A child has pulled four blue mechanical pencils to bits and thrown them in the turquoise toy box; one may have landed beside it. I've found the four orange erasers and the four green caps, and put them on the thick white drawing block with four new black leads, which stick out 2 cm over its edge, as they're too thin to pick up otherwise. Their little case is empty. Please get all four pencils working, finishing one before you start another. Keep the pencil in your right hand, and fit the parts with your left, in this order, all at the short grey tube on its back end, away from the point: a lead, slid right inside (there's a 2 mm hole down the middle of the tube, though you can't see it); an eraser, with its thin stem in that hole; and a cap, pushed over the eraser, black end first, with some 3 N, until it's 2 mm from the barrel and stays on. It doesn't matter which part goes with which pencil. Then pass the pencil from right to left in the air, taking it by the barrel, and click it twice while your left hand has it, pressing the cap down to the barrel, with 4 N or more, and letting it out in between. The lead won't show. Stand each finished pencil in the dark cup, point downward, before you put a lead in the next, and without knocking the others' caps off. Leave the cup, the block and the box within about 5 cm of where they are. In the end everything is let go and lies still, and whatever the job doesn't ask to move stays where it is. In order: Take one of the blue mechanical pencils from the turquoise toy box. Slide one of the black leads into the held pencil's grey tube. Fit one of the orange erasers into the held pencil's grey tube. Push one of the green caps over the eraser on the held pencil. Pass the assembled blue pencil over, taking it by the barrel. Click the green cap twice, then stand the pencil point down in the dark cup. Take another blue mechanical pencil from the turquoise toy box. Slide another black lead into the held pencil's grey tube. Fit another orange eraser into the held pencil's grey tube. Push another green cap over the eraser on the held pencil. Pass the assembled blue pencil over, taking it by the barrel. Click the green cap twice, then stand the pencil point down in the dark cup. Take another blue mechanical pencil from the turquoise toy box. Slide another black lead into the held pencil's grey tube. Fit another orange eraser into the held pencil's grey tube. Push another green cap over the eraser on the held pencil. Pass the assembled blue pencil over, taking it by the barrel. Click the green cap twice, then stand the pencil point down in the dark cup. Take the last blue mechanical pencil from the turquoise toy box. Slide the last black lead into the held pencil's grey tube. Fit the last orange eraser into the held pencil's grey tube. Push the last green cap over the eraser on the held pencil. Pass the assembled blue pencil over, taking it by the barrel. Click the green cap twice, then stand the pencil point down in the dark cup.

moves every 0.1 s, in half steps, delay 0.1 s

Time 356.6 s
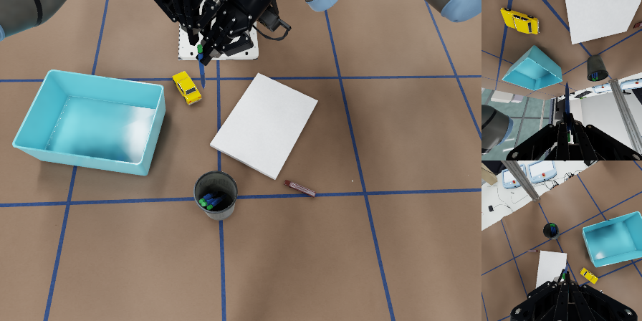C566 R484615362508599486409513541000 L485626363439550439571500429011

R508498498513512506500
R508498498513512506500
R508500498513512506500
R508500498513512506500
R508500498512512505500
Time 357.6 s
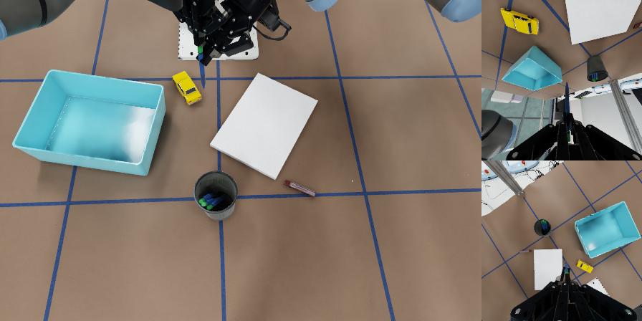C566 R486615363500600499415501552000 L485627363439550439571500429011

hold
hold
hold
hold
hold
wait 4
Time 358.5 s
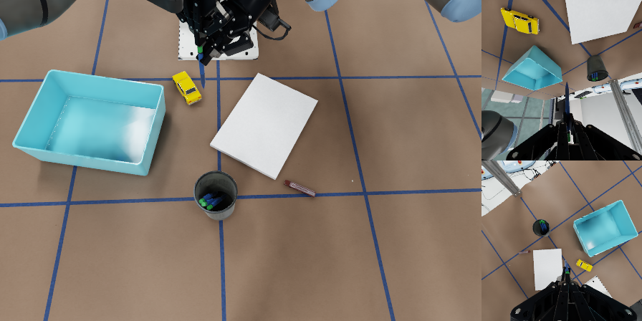C566 R486615362500600500416499554000 L485626363439550439571500429011

R500504500
R500506500
R500508500
R500510500
R498512501
R498512501
R499514503
R499514503
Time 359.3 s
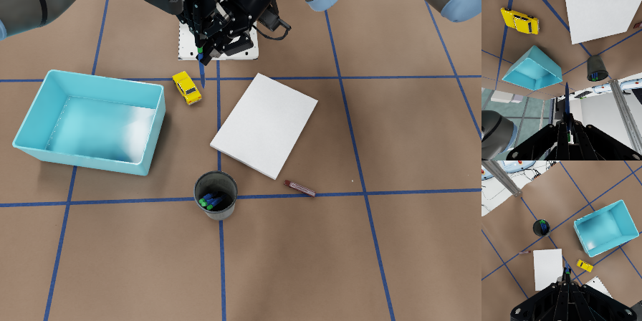C566 R486615362500600500416500554000 L485626363439550439571500429011

R499514503
R499514503
R499514503
R499512503
R499512503
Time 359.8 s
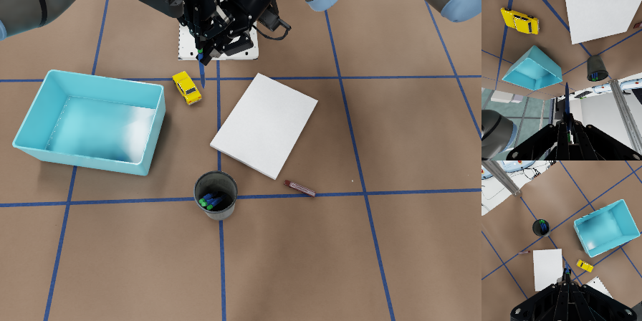C566 R486617362500600500416500554000 L485626363439550439571500429011

R499510503
R499510503
R499508503
R499508503
R499506503
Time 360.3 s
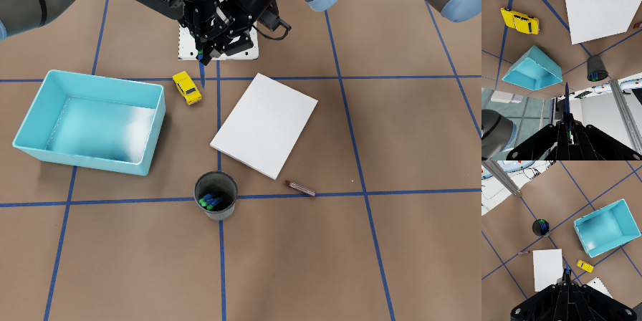C566 R486617362500600500416500554000 L485627363439550439571500429011

R499506503
R499504503
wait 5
R498494501
R498484501
R498484501
R498486501
R500488500
R500490500
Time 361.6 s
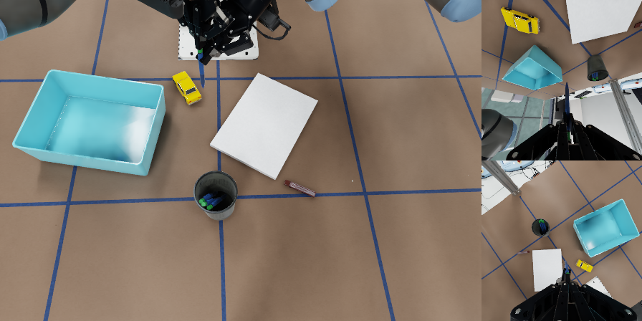C566 R486617362499600500416499554000 L485626363438549439571500429010

R502494499
R502498499
R502500499
R500504500
R500506500
R500508500
R500510500
R500510500
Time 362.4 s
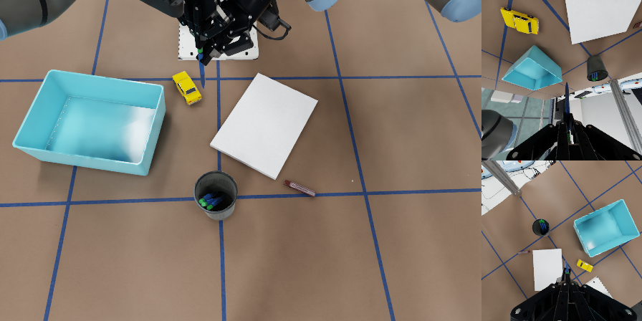C566 R486617362500600500416500554000 L485626362439550439571500429010

R500512500
R498510501
R498510501
R498508501
R498506501
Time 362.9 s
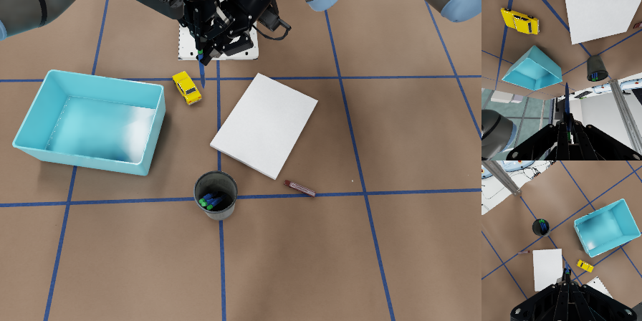C566 R486617362500600500416500554000 L485627363439550439571500429010

R500506500
R500506500
R500504500
R498504501
R498504501
R498504501
R498504501
R498504501
R486474499501500502540
R472444500500500500540
R432420498500500500540
R399402494500500500540
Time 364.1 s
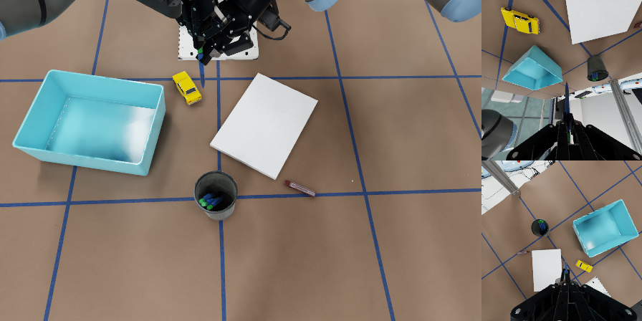C566 R485616362499600501416499554006 L485626363438550439571500429010

R371396494500500500540
R353396493500500500540
R379422494500500500540
R374422494500500500540
R370420495500500500539
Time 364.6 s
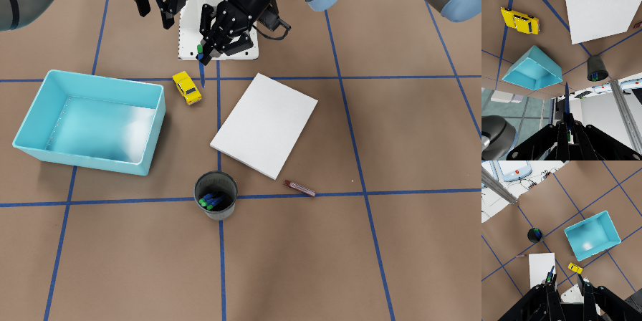C566 R467601361499600501416499554056 L485626363439550439571500429010

R398436495500500500524
R426454497500500500511
R457474497500500500508
R477486500
R488494500
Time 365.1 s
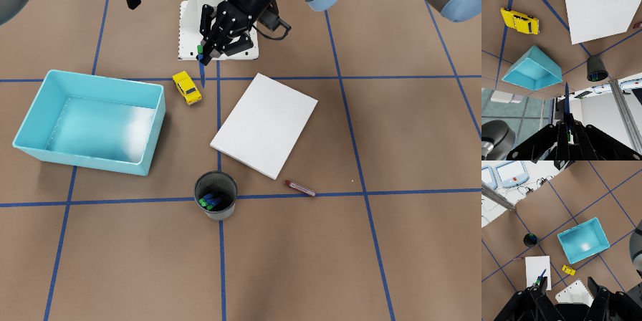C566 R454592361499600501416499554087 L485627363439550439571500429010

R496498500
hold
hold
R504502500
R504502500
R504502500
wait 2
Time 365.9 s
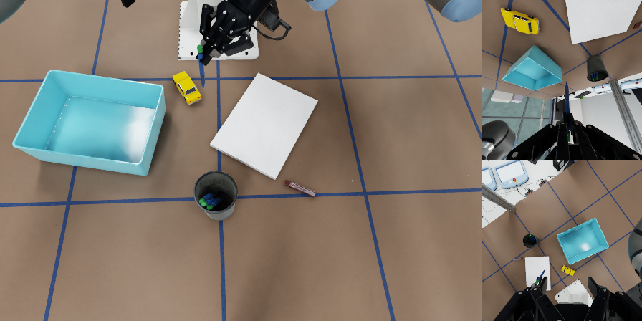C566 R453592361499600500416499554087 L485626363439550439571500429010

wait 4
L497510488501502497490
L494534450503502494490
L492568394508504486490
L498596330512504481490
L515612271519502477490
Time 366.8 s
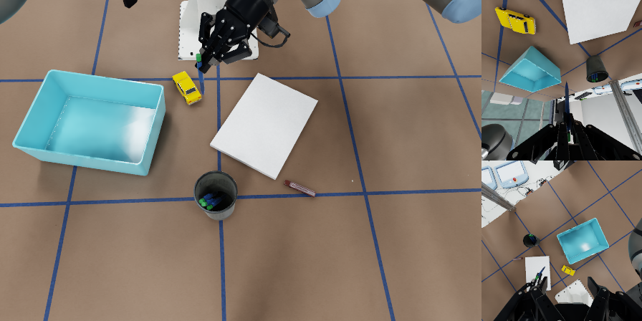C566 R453592361499600501416499554087 L484630357439552440570499429010

L518588307515502482490
L540580282519500482490
L558564277520498483490
L570548279520496483490
L567532313518496487490
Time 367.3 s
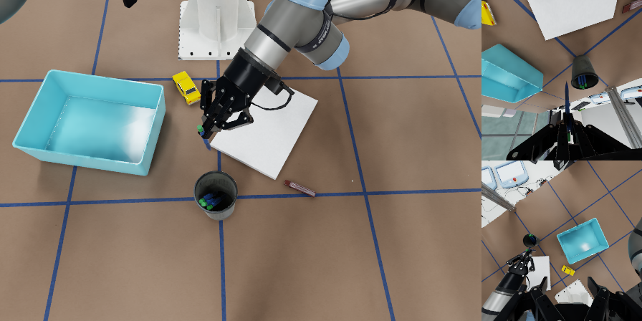C566 R453592361499600501416499554087 L488644326445563446569499428010

L552518370513496490490
L534508420509498495490
L520502458
L509500479
L504500491
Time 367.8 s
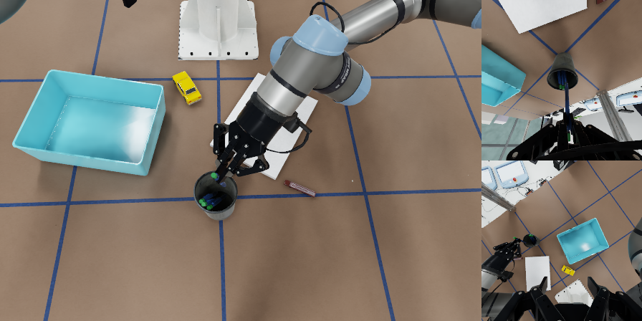C566 R453592361499600501416499554087 L495647307449569449570500429010

L501500495
hold
hold
hold
hold
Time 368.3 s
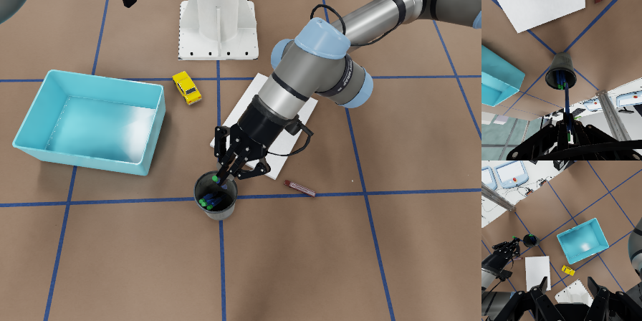C566 R453592361499600501416499554087 L495648306449570450570500429010

hold
L497534499
L499608498
L503682501
L504702507
L505662509
L505610509
L504560507
